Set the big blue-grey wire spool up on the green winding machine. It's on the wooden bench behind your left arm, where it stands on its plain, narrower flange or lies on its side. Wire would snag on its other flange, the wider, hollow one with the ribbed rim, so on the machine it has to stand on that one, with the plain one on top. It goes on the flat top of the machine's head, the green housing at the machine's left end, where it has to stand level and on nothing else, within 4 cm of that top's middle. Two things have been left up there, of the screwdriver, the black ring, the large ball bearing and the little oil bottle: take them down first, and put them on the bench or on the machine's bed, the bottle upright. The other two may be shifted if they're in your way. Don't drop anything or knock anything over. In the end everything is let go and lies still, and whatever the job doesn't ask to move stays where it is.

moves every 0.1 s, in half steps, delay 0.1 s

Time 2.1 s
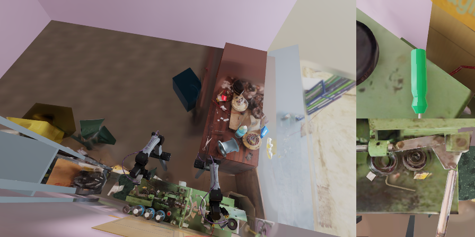C564 R428857283490588454402500522093 L577858211534567434411500455093

L504508491502500499460
L507510487502500499470
L509512486502500499490
L511512486502500499495
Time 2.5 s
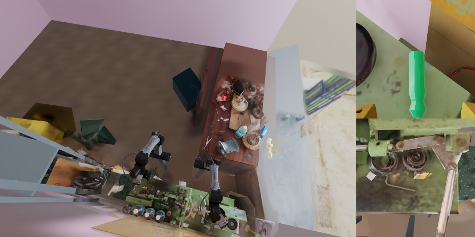C564 R428857283490588454402500522093 L576859209534568435411501455045

L508510485
L510508484
L512510485
L515510485
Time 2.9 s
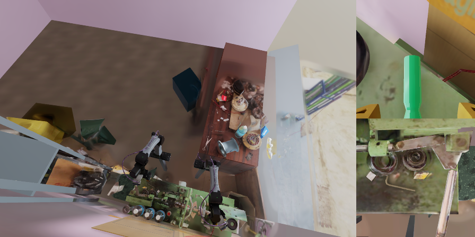C564 R428857283490588454402500522093 L576860207534568435411501455045

L515510485
L515510485
L512512485
L512512485
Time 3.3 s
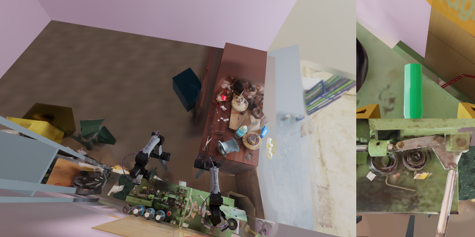C564 R428857283490588454402500522093 L578862205535567435411501453045

L512512485
L512512485
L510514484
L509514486
